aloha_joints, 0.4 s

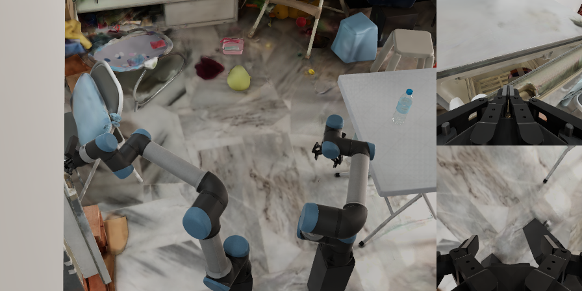R joints -204 -117 117 -90 -90 18, 325 -247 762, 0 -1 -100, -66 -75 0, 85. L joints -130 -79 68 -127 -71 -17, 285 934 1034, 20 75 -64, 97 -25 1, 1. Camera -1178 539 2800, 64 -11 -76, -17 -98 0
[-2.262, -1.375, 1.189, -2.221, -1.242, -0.295, 0.01, -3.556, -2.049, 2.044, -1.569, -1.575, 0.306, 1.00]

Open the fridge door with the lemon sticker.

[-2.311, -1.441, 1.269, -2.218, -1.238, -0.292, 0.00, -3.556, -2.049, 2.044, -1.569, -1.575, 0.306, 1.00]
